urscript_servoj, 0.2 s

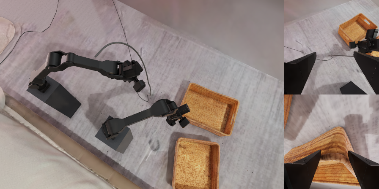R joints -37 176 91 20 0 164, 376 -532 130, 34 -26 -90, 38 92 -13, 57. L joints -58 132 102 -26 -16 -29, 340 -211 496, 52 -32 -80, -44 -90 7, 80. Camera -41 -469 1539, 27 17 -95, 54 -84 0
servoj([-0.6383, 3.0707, 1.5936, 0.3464, 0.0071, 2.8609]) # right
rq_move(87) # right
servoj([-1.0209, 2.3105, 1.7803, -0.4463, -0.2764, -0.4987]) # left
rq_move(17) # left

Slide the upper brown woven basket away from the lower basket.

servoj([-0.6341, 3.0898, 1.6435, 0.3472, 0.0006, 2.8884]) # right
rq_move(88) # right
